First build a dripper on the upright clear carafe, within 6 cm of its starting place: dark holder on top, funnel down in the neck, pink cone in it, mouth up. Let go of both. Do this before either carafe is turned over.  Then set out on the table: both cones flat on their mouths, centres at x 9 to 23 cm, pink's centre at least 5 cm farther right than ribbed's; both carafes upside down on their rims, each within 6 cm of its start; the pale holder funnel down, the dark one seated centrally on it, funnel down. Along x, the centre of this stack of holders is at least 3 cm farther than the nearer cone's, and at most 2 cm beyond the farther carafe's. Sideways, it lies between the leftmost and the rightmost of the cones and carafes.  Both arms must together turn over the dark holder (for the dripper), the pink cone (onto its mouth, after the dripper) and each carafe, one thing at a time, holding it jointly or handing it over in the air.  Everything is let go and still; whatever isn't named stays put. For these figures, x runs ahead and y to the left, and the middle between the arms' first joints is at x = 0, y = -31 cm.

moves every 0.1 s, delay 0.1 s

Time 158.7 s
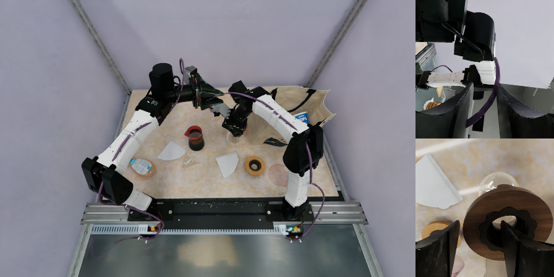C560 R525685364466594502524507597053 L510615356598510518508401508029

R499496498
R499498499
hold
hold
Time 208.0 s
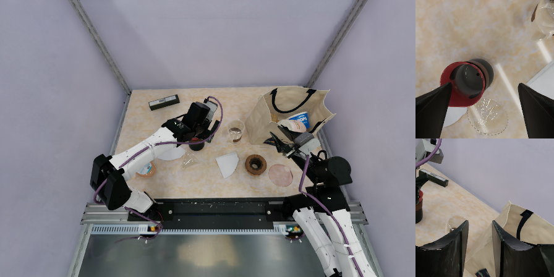C560 R551631338439485578577464553030 L486672364524573564587514452086

L494502495497499500500
L494504496497497500460
L495507497498495500460
L494509498498494500460
L495511499499494500485
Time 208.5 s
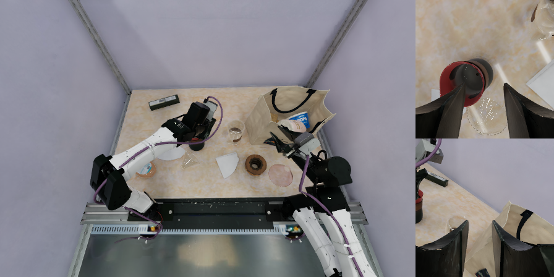C560 R551631338439485578577464553030 L486672363523573564587513453046

L496511501500493500490
L497510502501493500500
L497510503500494500500
L497511503500495501500
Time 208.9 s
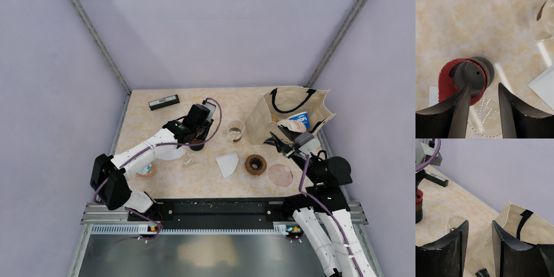C560 R551631338439485578577464553030 L484674364521573565589513457034

L498513503499496501500
L498515502499497501500
L498518502499497501500
L498519502498498501500
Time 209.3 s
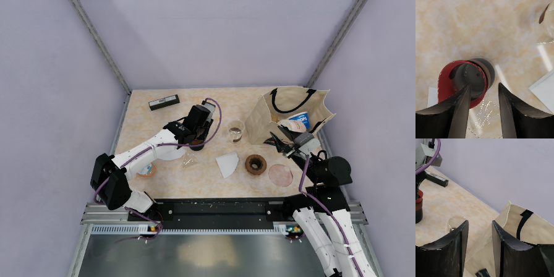C560 R551631338439485578577464553030 L484676364520572566590513459034

L498518503
L499516504
L499517503
L499518503
